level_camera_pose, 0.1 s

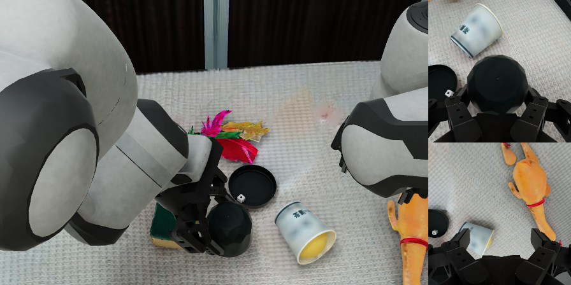R 232 794 479, 0 100 0, 81 0 -58, 84. L 13 891 456, 56 82 -15, -28 1 -96, 69. Camera 955, 0 82 57, 100 0 0
R558699370500600500581500442084 L503723364556582485472501404069

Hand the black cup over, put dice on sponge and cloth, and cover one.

R558699370500600500581500442085 L504730365555582484472500404050
